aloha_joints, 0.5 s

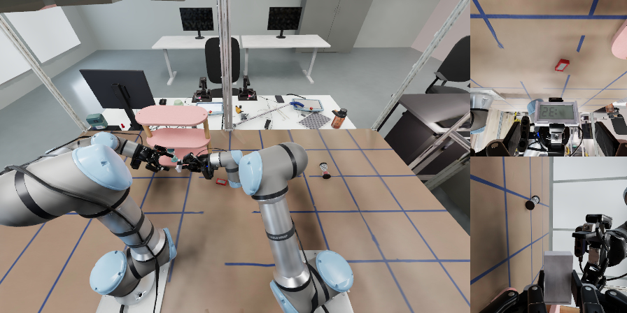R joints 114 -47 101 -206 -27 -115, 473 235 213, -1 98 -21, 0 21 98, 33. L joints -58 -95 -110 -105 43 -41, 471 280 232, 1 -84 -54, 100 1 0, 88. Camera -123 -47 917, 68 0 -73, 0 -100 0
[-1.019, -1.659, -1.926, -1.824, 0.758, -0.718, 1.00, 1.984, -0.828, 1.763, -3.604, -0.470, -2.014, 0.38]

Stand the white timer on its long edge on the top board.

[-1.064, -1.649, -1.982, -1.725, 0.723, -0.770, 0.94, 1.984, -0.828, 1.763, -3.605, -0.471, -2.013, 0.00]
